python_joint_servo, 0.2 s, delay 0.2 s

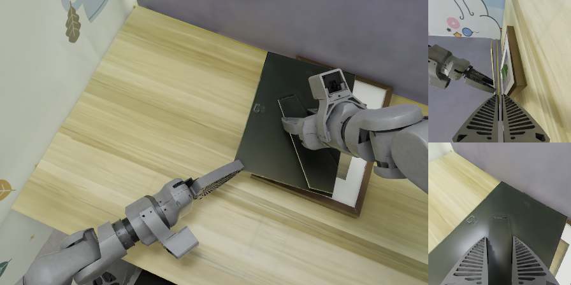R joints 14 -65 -93 -110 90 -53 -7, 573 -148 87, 38 33 -86, 67 -74 1, 50. L joints 107 8 18 -117 98 -13 6, 424 -66 70, 83 -55 -9, -8 5 -100, 6. Camera 190 -117 831, 33 14 -93, 40 -92 0
right.servo_j([0.237, -1.126, -1.614, -1.925, 1.575, -0.921, -0.126])
right.gripper.move(0.050)
left.servo_j([1.875, 0.133, 0.323, -2.040, 1.708, -0.232, 0.102])
left.gripper.move(0.006)

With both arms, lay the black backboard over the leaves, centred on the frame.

right.servo_j([0.239, -1.179, -1.622, -1.881, 1.508, -0.910, -0.037])
right.gripper.move(0.009)
left.servo_j([1.785, 0.098, 0.370, -1.969, 1.731, -0.237, 0.071])
left.gripper.move(0.003)
